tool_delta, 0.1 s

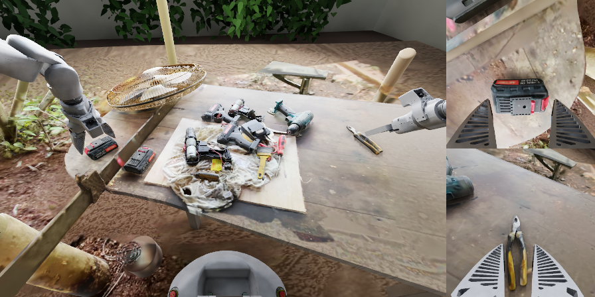R 646 486 586, -2 82 58, 97 -12 21, 57. L -517 514 539, -24 95 18, -65 -2 -76, 118. Base. Head 0 45. Camera 559, 0 71 71, 100 0 0

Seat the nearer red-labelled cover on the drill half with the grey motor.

R500500500500500500501 L495500488500500500501 B500500500 E500500
